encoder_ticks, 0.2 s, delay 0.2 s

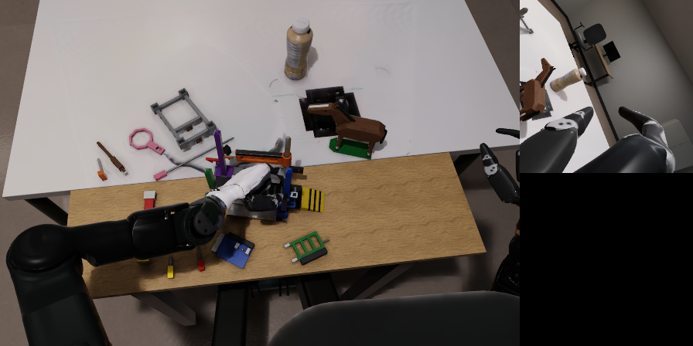R joints -12 -22 -31 -22 -20 -6 11, 427 -341 316, 85 53 -1, 25 -38 89, 26, tips -1 92 171, -1 139 178, -14 100 120, -32 100 120, -50 102 118. L joints -68 39 -88 -10 -48 19 28, 436 -17 133, -16 -85 -51, 98 -19 2, 10, tips -1 105 161, -4 137 172, 7 102 116, 26 106 115, 44 111 111. Camera 117 64 872, 44 -3 -90, -8 -100 0
1906,1796,1699,1800,1825,1984,2178,26,-1,92,171,-1,139,178,-14,100,120,-32,100,120,-50,102,118,1272,2495,1046,1931,1504,2263,2362,10,-1,105,161,-4,137,172,7,102,116,26,106,115,44,111,111

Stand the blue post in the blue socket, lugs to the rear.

1906,1796,1699,1800,1825,1984,2178,32,-1,92,171,-1,139,178,-14,100,120,-32,100,119,-50,102,118,1242,2492,976,1946,1486,2206,2396,0,-1,105,161,-4,136,172,7,102,116,26,106,115,44,111,111
